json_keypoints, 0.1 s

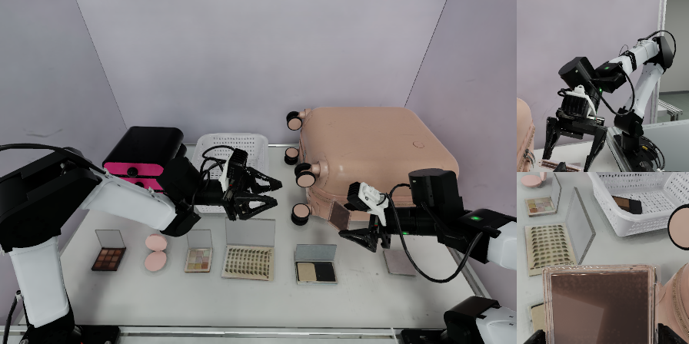R 219 -202 188, 39 78 -49, 92 -35 18, 68. L 196 -27 303, -24 -94 24, -97 24 0, 42. Camera -166 0 682, 75 1 -67, 1 -100 0
{"right": {"points": [172.1, -295.6, 247.7, 178.7, -187.0, 180.6, 259.7, -217.9, 196.3]}, "left": {"points": [224.2, 86.5, 274.2, 165.8, -19.1, 302.7, 225.9, -34.1, 302.7]}}

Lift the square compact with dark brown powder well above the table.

{"right": {"points": [161.1, -281.2, 278.8, 171.1, -158.9, 250.2, 242.3, -187.0, 258.6]}, "left": {"points": [224.2, 86.4, 274.0, 166.3, -19.2, 302.7, 225.4, -34.0, 302.7]}}
